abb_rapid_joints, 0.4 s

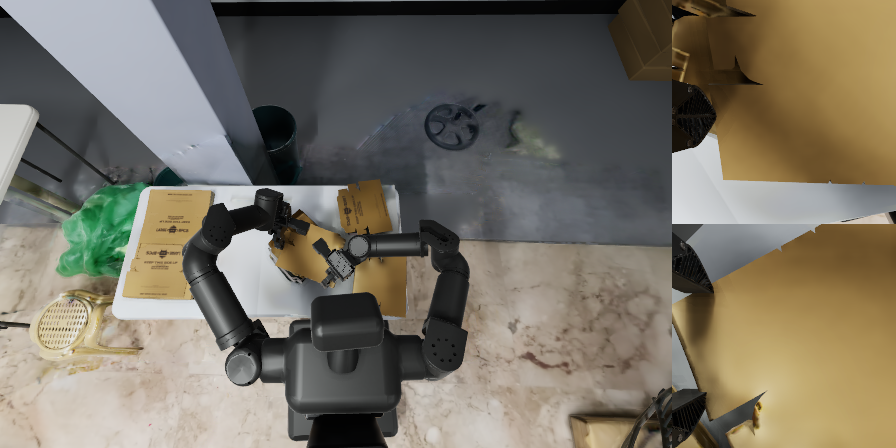R joints -78 -25 103 -107 -144 40 -63, 270 19 80, -4 10 -99, 64 -76 -11, 84. L joints 70 150 35 -90 38 16 -63, 394 250 94, -36 10 -93, -87 33 38, 0. Camera 64 12 1314, 33 0 -94, 0 -100 0
T_ROB_R: MoveAbsJ [-77.7,-25.0,102.8,-107.4,-143.8,39.7,-62.6], vmax, fine, tool0;
T_ROB_R: g_MoveTo 83.8;
T_ROB_L: MoveAbsJ [70.1,150.5,34.7,-89.9,37.7,16.1,-63.1], vmax, fine, tool0;
T_ROB_L: g_MoveTo 0.0;

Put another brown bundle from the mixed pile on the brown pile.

T_ROB_R: MoveAbsJ [-80.7,-31.1,101.5,-108.3,-133.0,57.3,-51.0], vmax, fine, tool0;
T_ROB_R: g_MoveTo 82.5;
T_ROB_L: MoveAbsJ [69.8,150.6,38.8,-98.8,52.0,32.0,-58.4], vmax, fine, tool0;
